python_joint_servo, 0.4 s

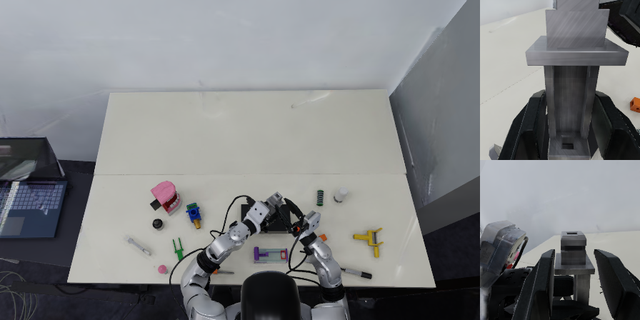R joints -6 -16 0 -36 45 29 11, 313 -63 210, 79 58 19, 61 -74 -30, 33. L joints -39 25 -26 -25 -46 53 7, 326 -44 146, 62 -73 -30, -75 -66 5, 34. Camera -9 57 1138, 45 0 -89, -2 -100 -1
right.servo_j([-0.111, -0.280, -0.003, -0.633, 0.783, 0.502, 0.191])
right.gripper.move(0.033)
left.servo_j([-0.676, 0.433, -0.451, -0.429, -0.804, 0.928, 0.117])
left.gripper.move(0.034)

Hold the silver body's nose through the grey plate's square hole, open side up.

right.servo_j([-0.081, -0.288, -0.016, -0.650, 0.789, 0.490, 0.211])
right.gripper.move(0.034)
left.gripper.move(0.000)
